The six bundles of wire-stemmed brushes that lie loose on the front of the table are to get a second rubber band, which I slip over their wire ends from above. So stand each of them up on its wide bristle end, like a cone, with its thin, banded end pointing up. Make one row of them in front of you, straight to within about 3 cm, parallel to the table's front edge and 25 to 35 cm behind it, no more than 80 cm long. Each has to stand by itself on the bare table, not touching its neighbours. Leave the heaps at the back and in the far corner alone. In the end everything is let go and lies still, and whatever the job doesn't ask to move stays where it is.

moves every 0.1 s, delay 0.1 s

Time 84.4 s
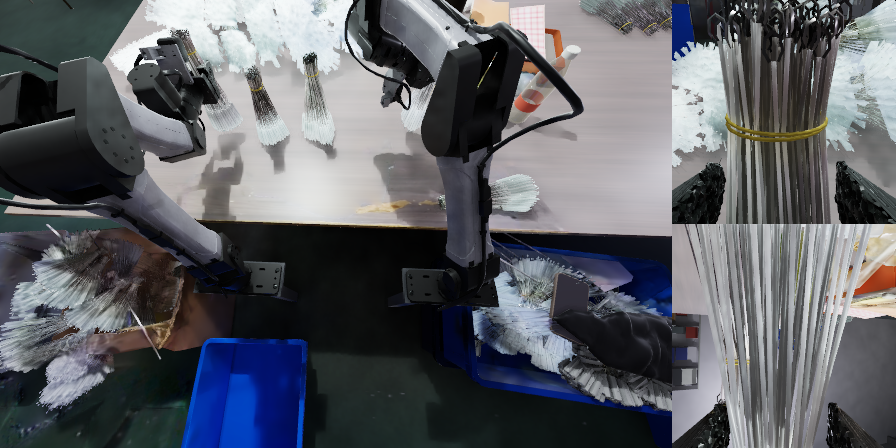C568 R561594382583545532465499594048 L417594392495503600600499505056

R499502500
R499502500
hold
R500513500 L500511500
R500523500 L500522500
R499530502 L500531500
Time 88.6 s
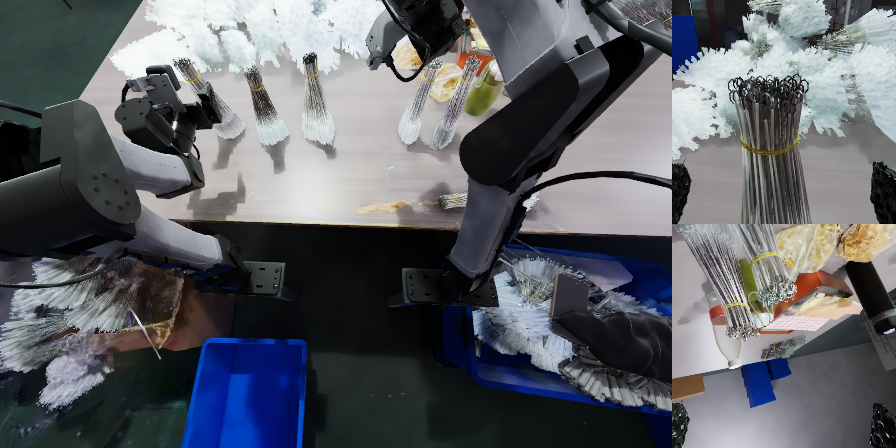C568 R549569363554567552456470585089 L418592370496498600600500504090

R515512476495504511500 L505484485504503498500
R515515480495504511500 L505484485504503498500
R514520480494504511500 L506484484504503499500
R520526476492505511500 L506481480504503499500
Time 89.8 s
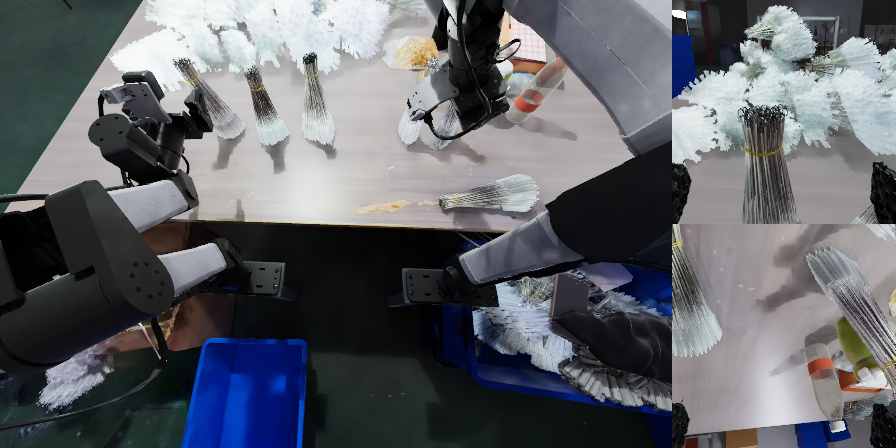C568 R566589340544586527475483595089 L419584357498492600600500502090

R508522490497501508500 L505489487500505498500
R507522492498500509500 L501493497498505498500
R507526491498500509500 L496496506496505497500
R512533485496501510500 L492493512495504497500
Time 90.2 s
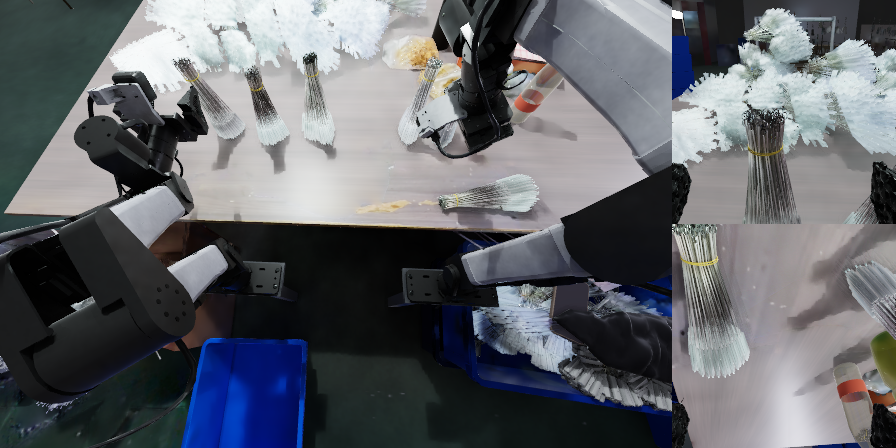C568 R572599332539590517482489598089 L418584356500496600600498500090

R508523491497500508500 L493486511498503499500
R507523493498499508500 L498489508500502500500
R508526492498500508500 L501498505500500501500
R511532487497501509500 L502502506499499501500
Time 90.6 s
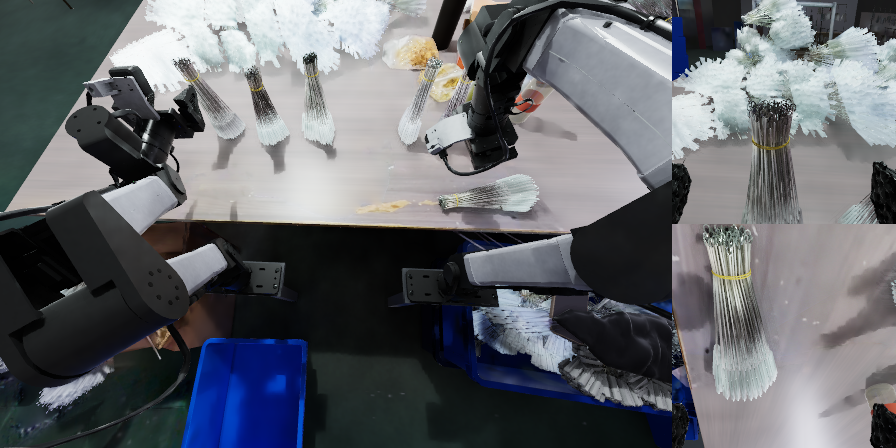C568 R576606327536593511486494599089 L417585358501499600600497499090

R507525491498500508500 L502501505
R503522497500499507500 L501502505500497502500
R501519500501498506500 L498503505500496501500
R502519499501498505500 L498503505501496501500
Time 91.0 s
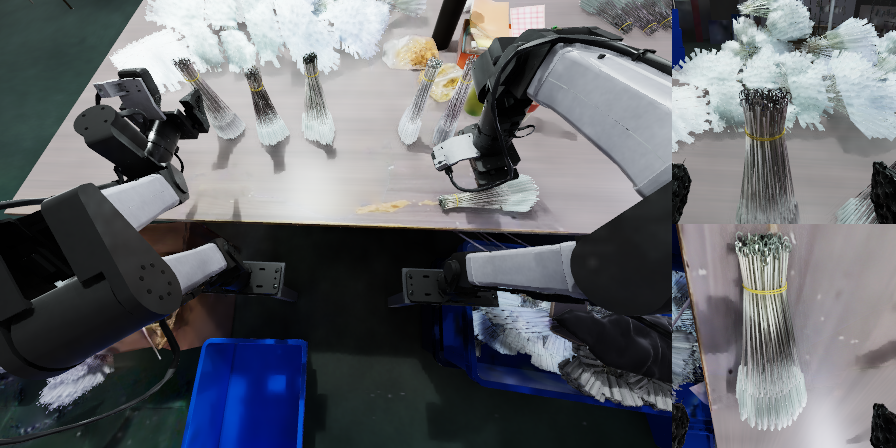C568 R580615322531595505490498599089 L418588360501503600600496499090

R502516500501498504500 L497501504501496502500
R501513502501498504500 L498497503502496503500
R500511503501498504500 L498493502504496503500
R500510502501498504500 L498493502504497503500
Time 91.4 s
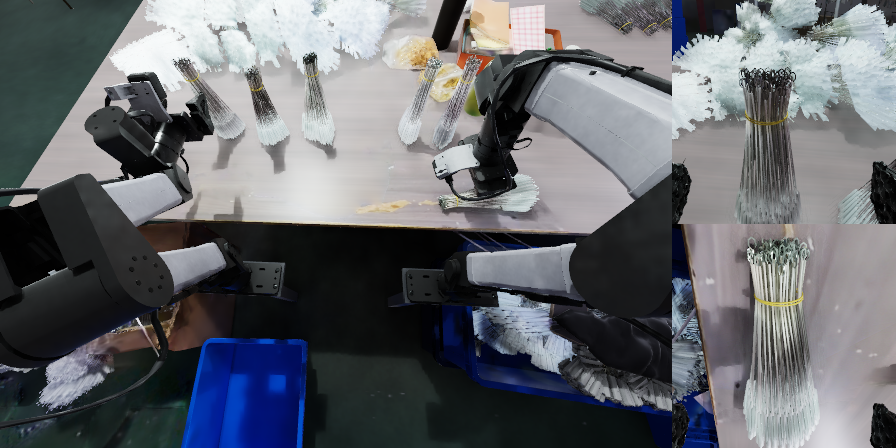C568 R581618320529595504491499600089 L418591360499505600600496501090

R500511501501498504500 L498494502504497503500
R500510501501498503500 L498492502504497503500
R500509501501498503500 L499492502504497503500
R499506503502498503500 L498491502504498503500
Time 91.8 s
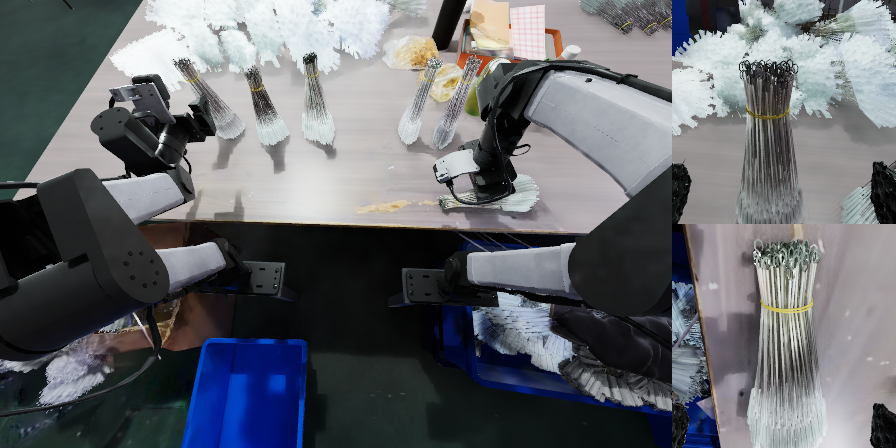C568 R582621319528596502492500600089 L418592361498506600600496503090

R498504504502498503500 L498490501504498503500
R497503505502498503500 L498489500505498503500
R497502504502498502500 L499488500505498503500
R497502504501498502500 L499488500505498502500
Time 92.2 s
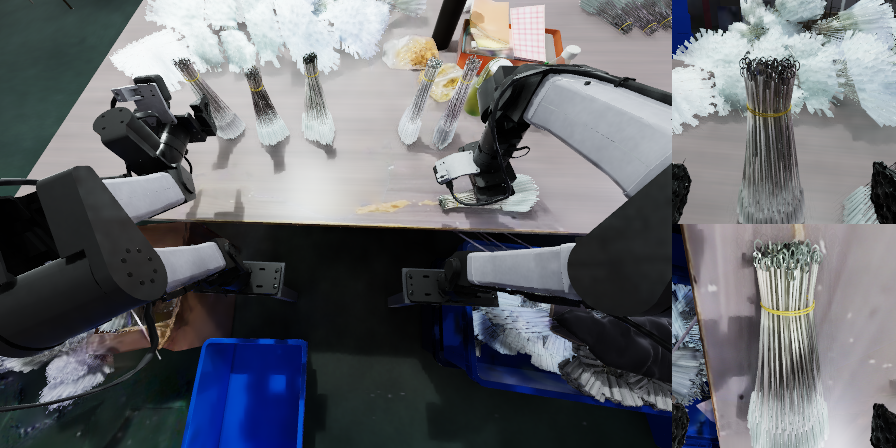C568 R582622319528596503492500600089 L418593361497506600600496503090

R497502503501498502500 L499488500504499502500
R498502503501498502500 L499489500504499502500
R498501502 L499491500503499502500
L500492500503499501500
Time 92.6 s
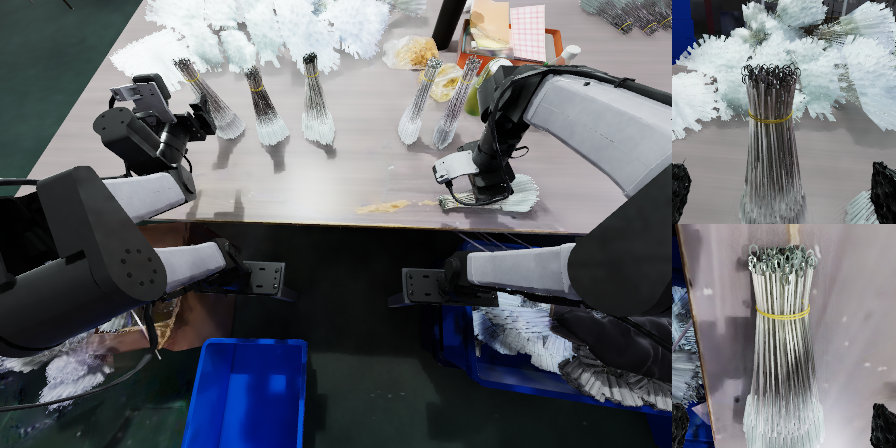C568 R582622320526596504490499600089 L418591361496504600600497504090

L500495500
L500496500
L500498500
hold
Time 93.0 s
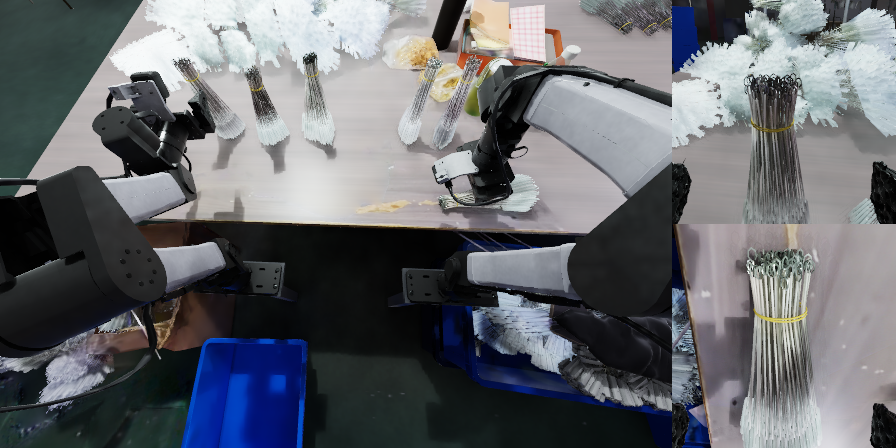C568 R582622320526597504490499599089 L418590362495502600600498505090

hold
R499515499
R498530498500499500500
R498532498
R498532504
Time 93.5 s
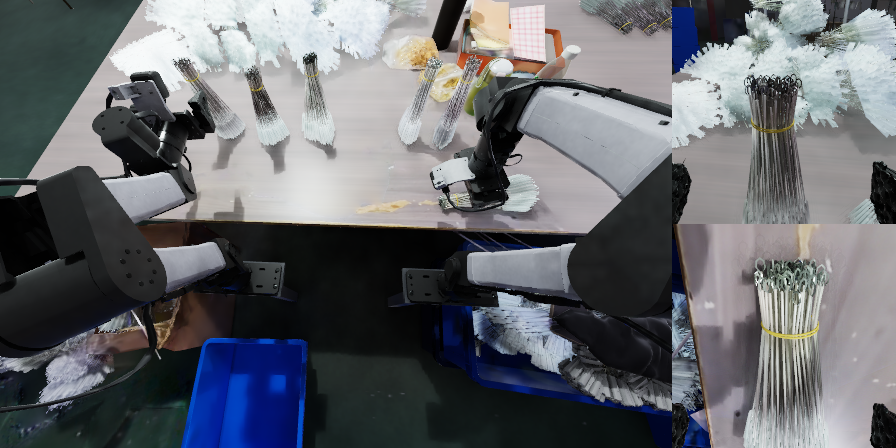C568 R581629317526597502490501599089 L418590362495502600600498505090

R499532510503498500500
R500532509
R500529508
R500520509
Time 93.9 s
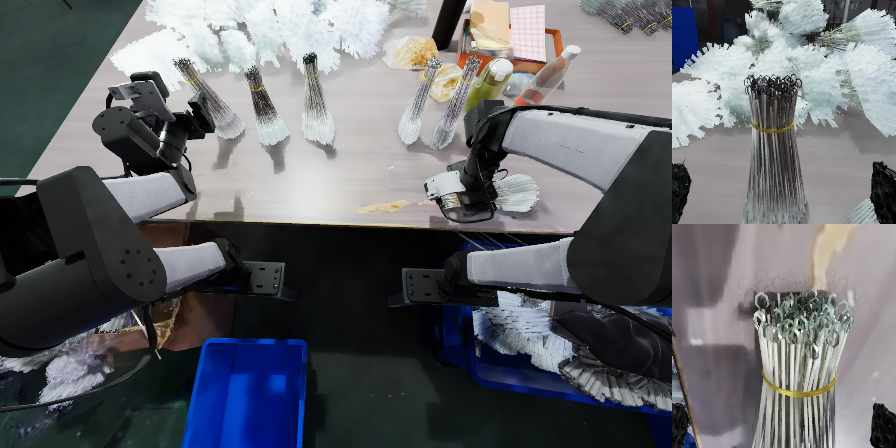C568 R582638318526597504489499599089 L418590362495502600600498505090

R500515508
R500511505
R500510502
R499509500
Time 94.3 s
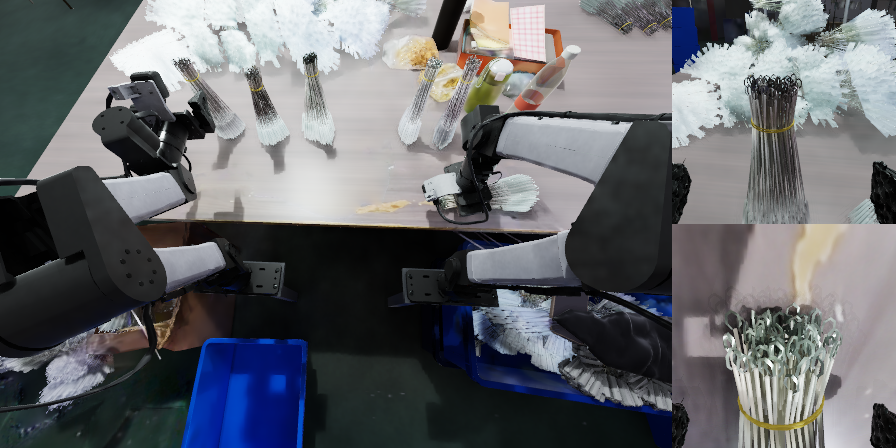C568 R582640320526596507488496599089 L418590362495502600600498505090

R499509499
R499508498497500500500
R499507498497500500500
R499507498497500500500
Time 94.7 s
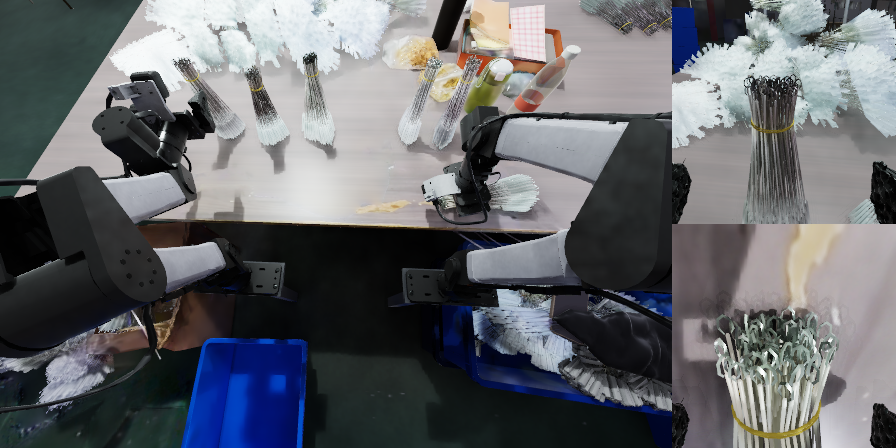C568 R582641320526596507488496599089 L418590362495502600600498505090

R499507498497500500500
R500506498
R500503499
R500501499499500500460
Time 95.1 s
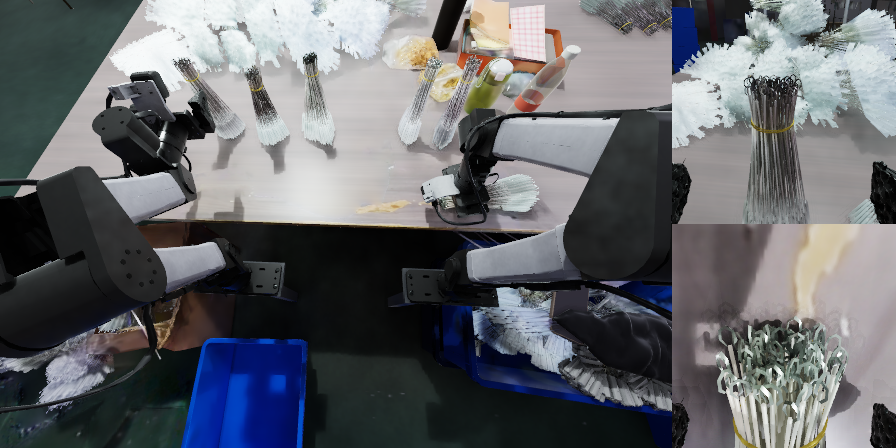C568 R582642320526596505488498599080 L418590362495502600600498505090

R500500500500500500460
R500500500500500500460
R500500500500500500460
R500500500500500500460
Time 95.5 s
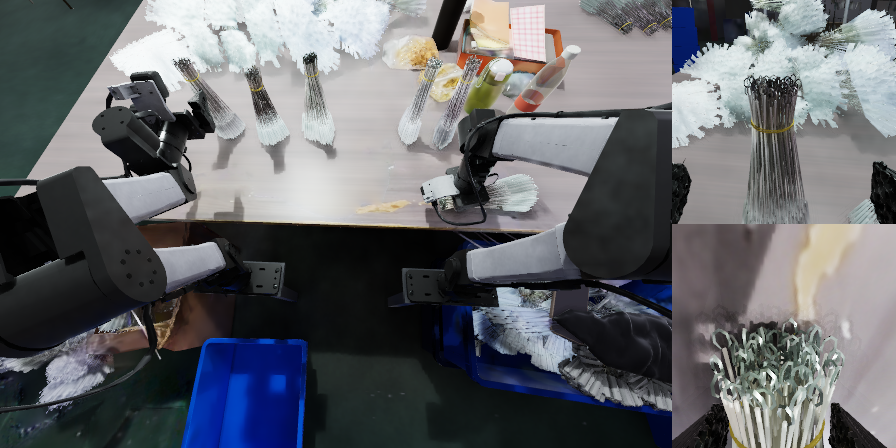C568 R582642320526596505488498599050 L418590362495502600600498505090

R500500500500500500460
R500500500500500500460
R498486502501502501490
R496473504502504502490
R490457510506509505490
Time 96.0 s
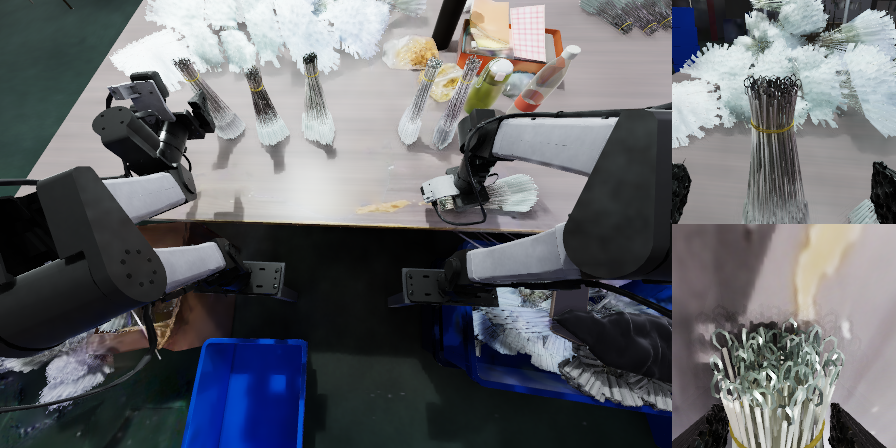C568 R581642320525597504488499599050 L418590362495502600600498505090

R484443517512514507490
R479439521516518509490
R476441518516520510490
R473447516514521512490
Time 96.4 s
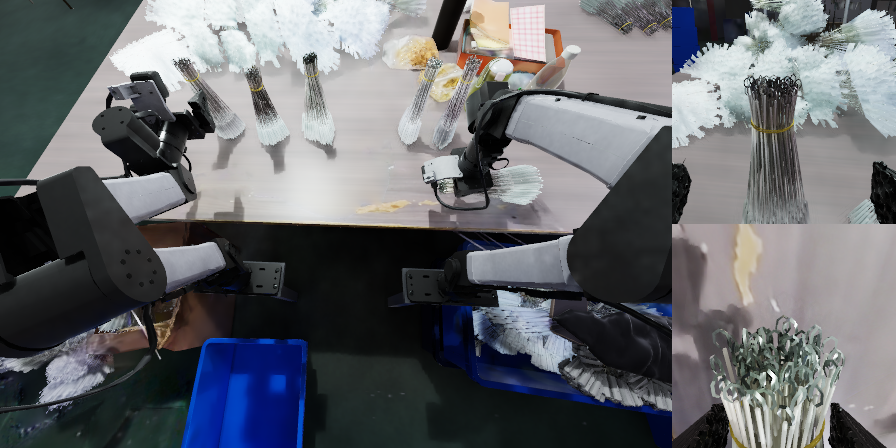C568 R574626327516598514504485599050 L418590362495502600600498505090

R470450516514522514490
R468451519515522515490
R466451522516522515490
R465452524517522516490
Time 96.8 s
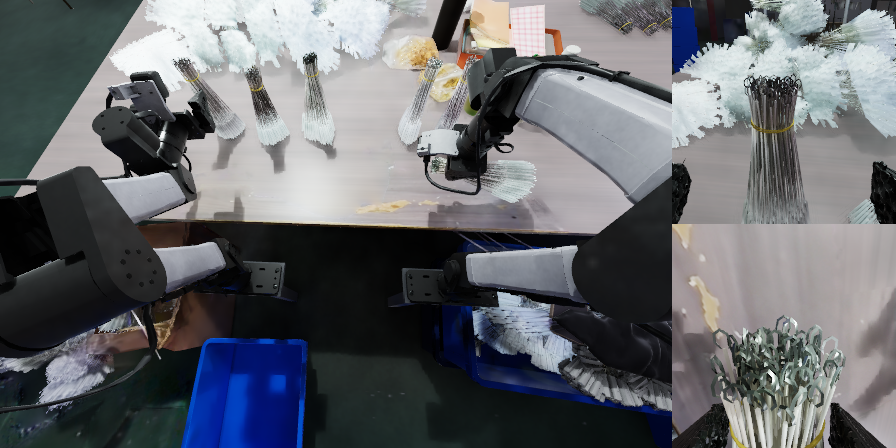C568 R565616333506597523524476594050 L418590362495502600600498505090

R464453526518522517490
R465455527518522518490
R464455530519522518490
R475461525516517514490
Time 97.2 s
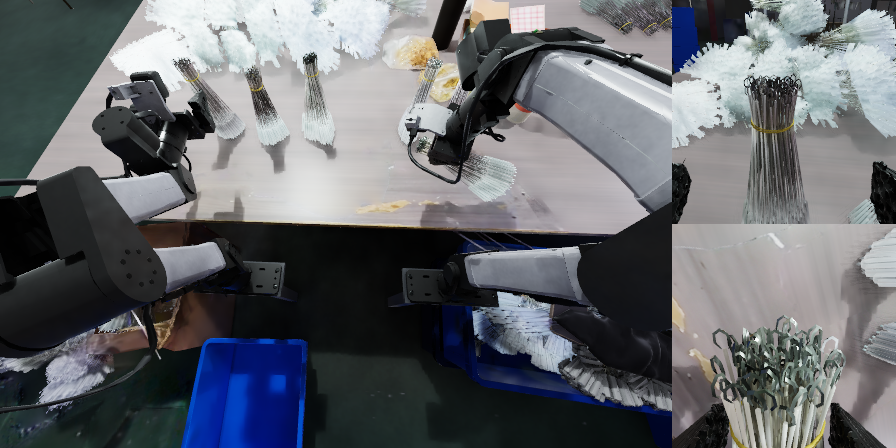C568 R555610337498596529541474587050 L418590362495502600600498505090

R474460530518517515490
R472458534519518516490
R464455540522519518490
R461452545523520520490
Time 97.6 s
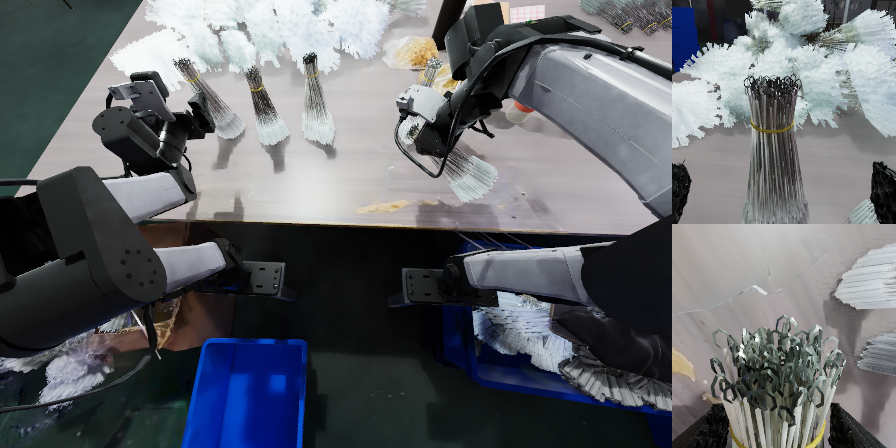C568 R547606341493592538556473578050 L418590362495502600600498505090

R472459538520516516490
R473460540520517516490
R471460542520518517490
R474462538519514514490
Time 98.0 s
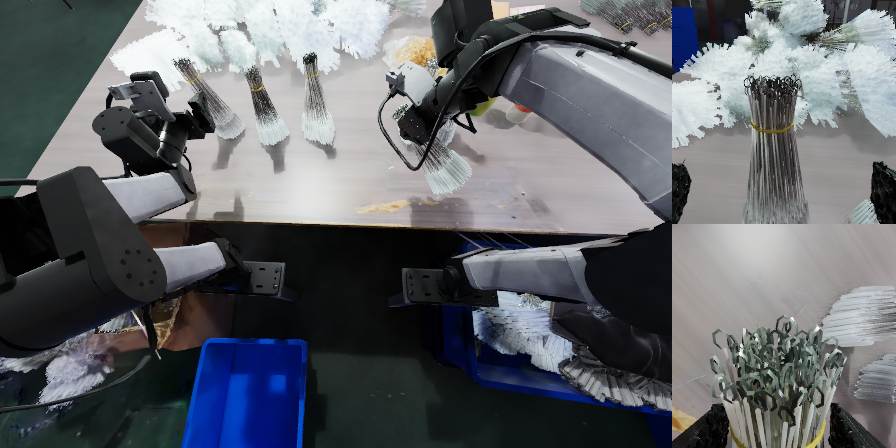C568 R539602347487587547570474567050 L418590362495502600600498505090

R473458542521516515490
R473454545523519516490
R468451550525521519490
R465448553526522521490
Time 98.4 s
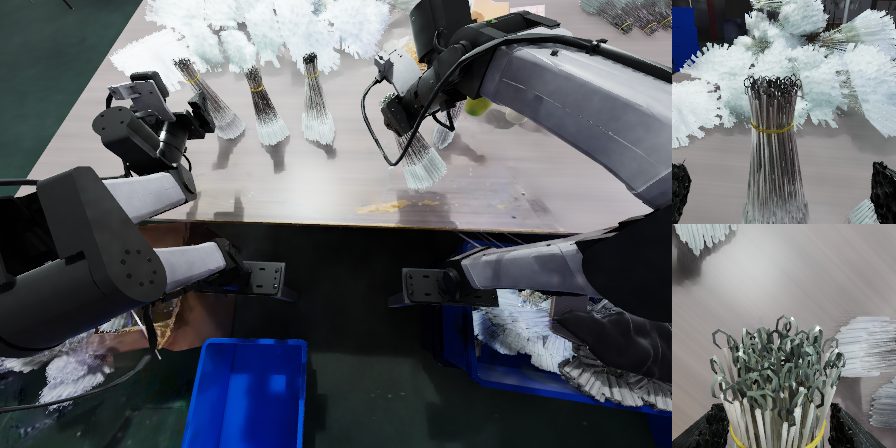C568 R529599355484581556581478554050 L418590362495502600600498505090

R468447554527523522490
R469445555528523523490
R473446557530524523490
R482448548526519519490
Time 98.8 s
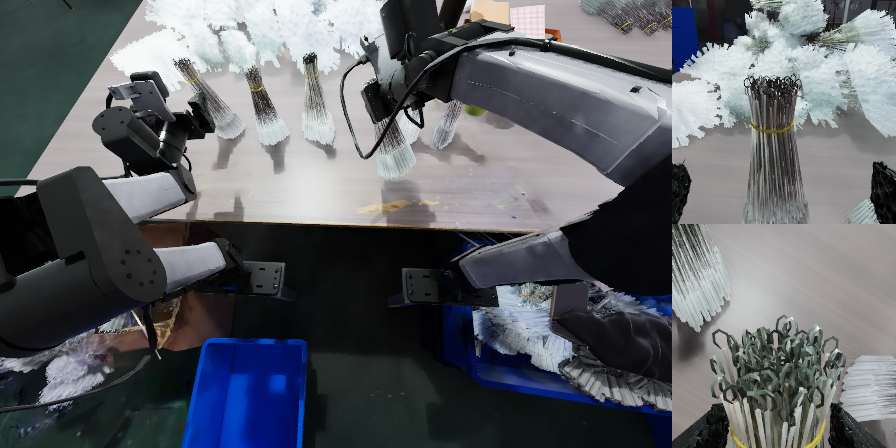C568 R520598365485572568592484537050 L418590362495502600600498505090

R484447549528519519490
R490448552529519518490
R491450556530519518490
R494453551528517516490
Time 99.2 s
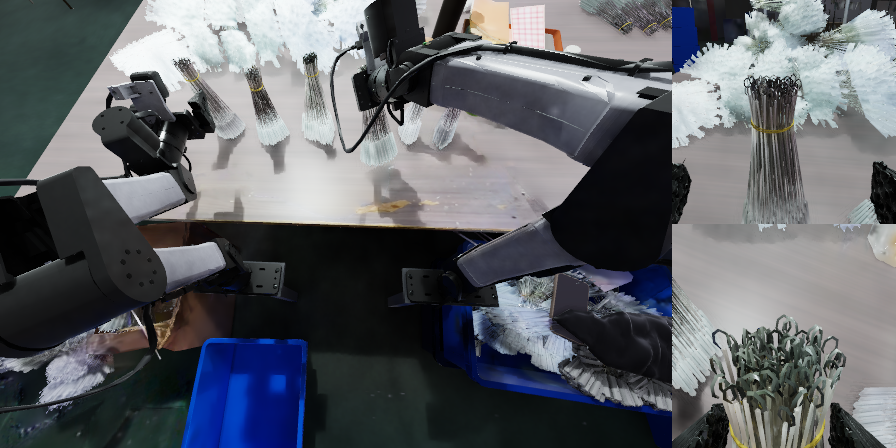C568 R518597374489563577596488524050 L418590362495502600600498505090

R499454545527515514490
R502454539526513513490
R504457534524512512490
R504462529522511511490
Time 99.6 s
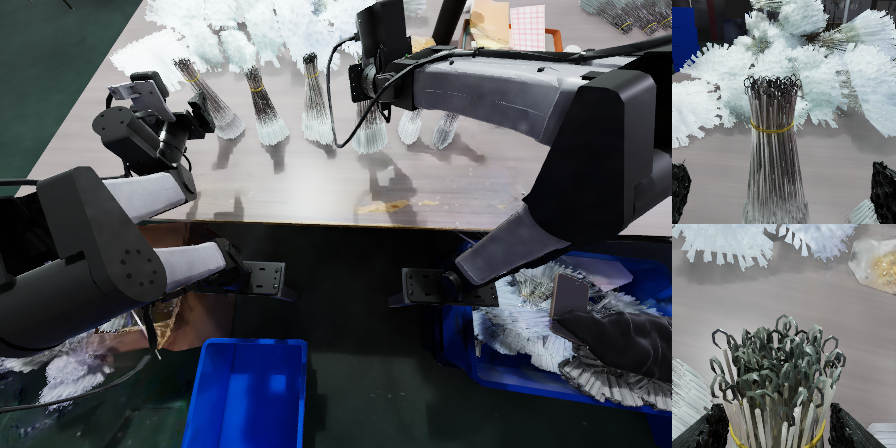C568 R517596382492553584599492515050 L418590362495502600600498505090

R506467525519510509490
R507470523517510508490
R508470523517510508490
R508470522517509508490
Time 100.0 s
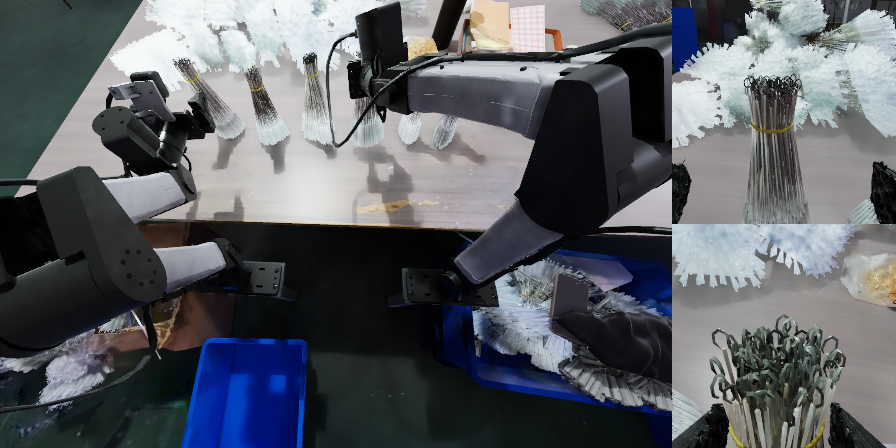C568 R518597386494549587599493510050 L418590362495502600600498505090

R507469521517509508490
R507468518516508508490
R505466516515507508490
R505466514514506507490
